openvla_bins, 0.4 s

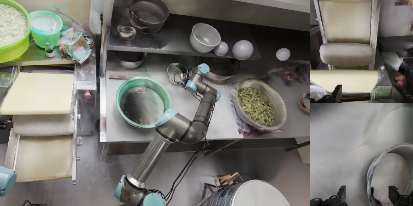R 210 -160 1616, -32 17 93, -13 -98 13, 78. L -636 82 850, -29 -2 96, -96 -1 -29, 87. Camera 1341, 26 -45 -85

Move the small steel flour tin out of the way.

123 129 146 128 128 128 121 128 128 128 128 128 128 254
